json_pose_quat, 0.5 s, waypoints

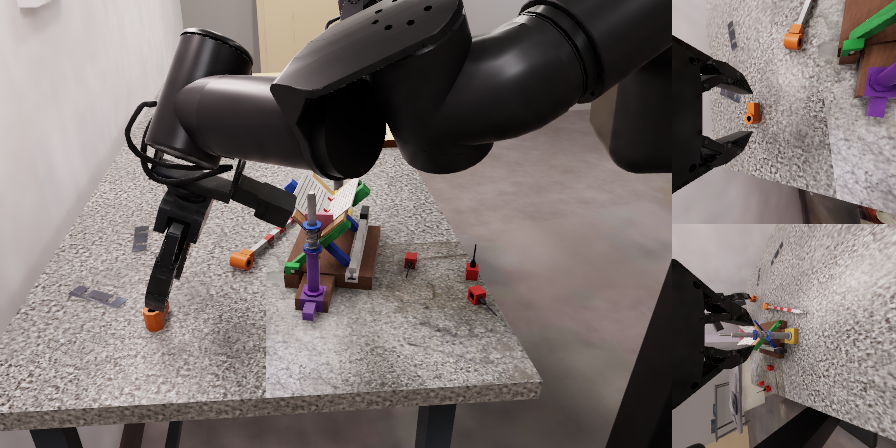R 402 -168 164, -3 70 -71, -100 -4 0, 37. L 589 190 52, 35 5 -93, -16 99 -1, 71. Camera 242 755 499, 16 -86 -48, -98 -18 0
{"right": {"position": [0.402, -0.168, 0.164], "rotation": [0.265, -0.665, 0.642, 0.274], "gripper": 0.037}, "left": {"position": [0.589, 0.190, 0.052], "rotation": [0.182, -0.081, 0.980, 0.010], "gripper": 0.071}}

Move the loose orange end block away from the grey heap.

{"left": {"position": [0.603, 0.193, 0.013], "rotation": [0.181, -0.084, 0.980, 0.015], "gripper": 0.060}}
